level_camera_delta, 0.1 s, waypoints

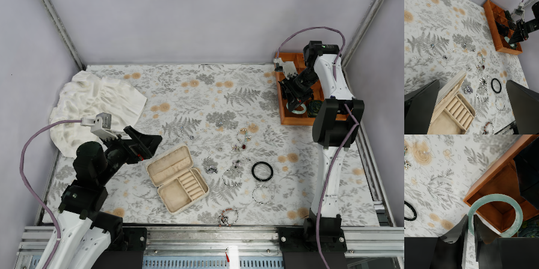R 305 876 632, -36 93 5, 77 26 59, 8. L -176 727 416, 45 20 87, 73 -64 -23, 92. Camera 971, -2 86 51, 100 2 0

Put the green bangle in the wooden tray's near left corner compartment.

R498495501501495509495 L500500500500500500500
